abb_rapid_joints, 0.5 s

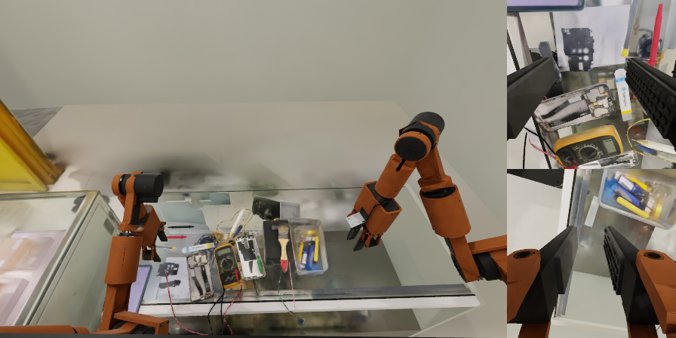R joints 150 -72 -118 -99 56 140 -56, 375 -269 327, -1 -1 -100, 97 25 -1, 24. L joints -103 -113 97 -104 22 118 -89, 423 304 168, 0 -1 -100, 100 -4 0, 61. Torso joints 103. Base. Camera 59 1 916, 70 0 -71, 1 -100 0
T_ROB_R: MoveAbsJ [150.2,-71.8,-117.8,-98.7,56.5,139.8,-56.1], vmax, fine, tool0;
T_ROB_R: g_MoveTo 24.0;
T_ROB_L: MoveAbsJ [-103.4,-112.5,96.9,-103.5,22.4,118.3,-89.4], vmax, fine, tool0;
T_ROB_L: g_MoveTo 61.1;
Set_torso [102.7];
Set_base [0.0,0.0,0.0];

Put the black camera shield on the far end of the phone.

T_ROB_R: g_MoveTo 26.1;
T_ROB_L: g_MoveTo 63.2;
Set_torso [68.0];
